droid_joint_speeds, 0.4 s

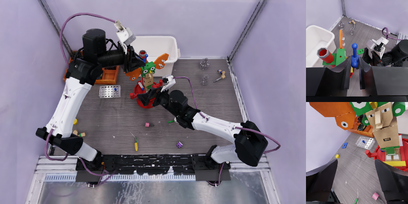R joints 49 77 45 27 5 31, 284 35 255, 71 70 -7, 58 -64 -51, 86. L joints -25 88 112 -42 39 8, 315 46 446, 40 -89 -23, -90 -42 6, 16. Camera -171 7 968, 49 -1 -87, -1 -100 0

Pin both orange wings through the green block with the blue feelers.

[-0.32, -0.19, 0.28, -0.31, -0.16, 0.06, 0.00, 0.05, 0.18, -0.08, 0.24, -0.01, -0.01, 1.00]
